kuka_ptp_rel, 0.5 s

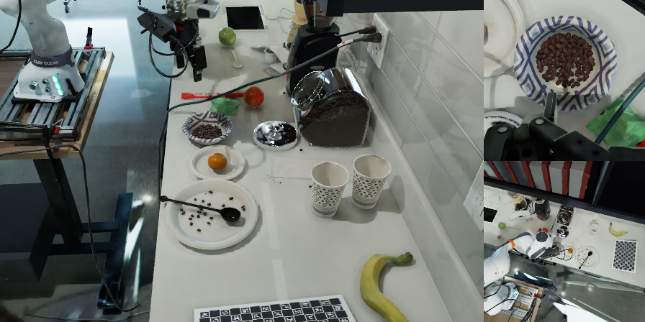R joints -28 1 -3 -132 0 134 -63, 442 -269 193, 2 -1 -100, -52 85 -2, 88. Camera 505 -1374 808, 6 76 -64, 100 -7 0

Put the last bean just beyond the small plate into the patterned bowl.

PTP_REL {A1 0.16, A2 0.19, A3 -0.15, A4 0.09, A5 0.03, A6 -0.01, A7 0.02}
